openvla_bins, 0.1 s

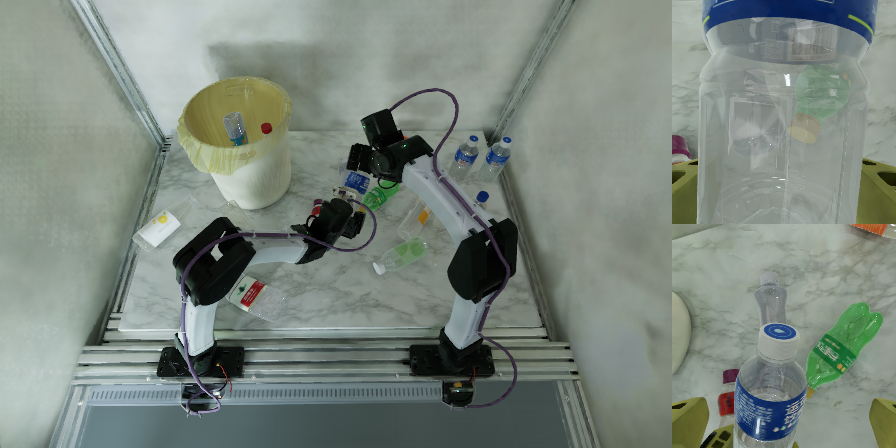R 92 -149 934, -12 -9 99, 97 21 13, 83. L 30 -38 1021, 34 -42 84, 92 33 -21, 61. Camera 963, 1 -51 -86

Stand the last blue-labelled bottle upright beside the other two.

128 128 128 128 128 128 228 128 128 128 129 128 128 56
